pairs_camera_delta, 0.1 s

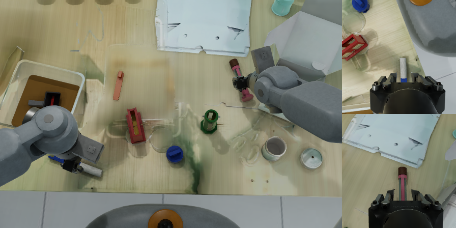R 208 -105 1318, -13 -14 98, 96 -27 9, 41. L -227 129 1177, 3 33 94, -39 87 -30, 35. Camera 1251, 0 -32 -95

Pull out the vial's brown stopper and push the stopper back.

R: position x=+0 y=+0 z=+9 rotation rx=+0.0 ry=+0.1 rz=+0.0 grip=+1 | L: position x=+0 y=+0 z=+0 rotation rx=+0.1 ry=+0.0 rz=+0.0 grip=+1
